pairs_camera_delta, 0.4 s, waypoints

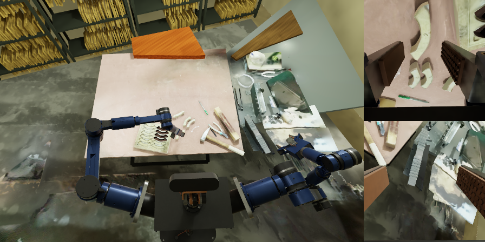R 536 107 1051, -1 -15 99, 77 -63 -8, 74. L -22 79 1381, 18 17 97, -86 -46 24, 45. Camera 1332, 0 -46 -89

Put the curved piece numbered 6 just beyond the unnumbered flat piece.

R: position x=+0 y=+0 z=+0 | L: position x=-6 y=+17 z=+36 rotation rx=+0.0 ry=+0.1 rz=-0.6 grip=-6
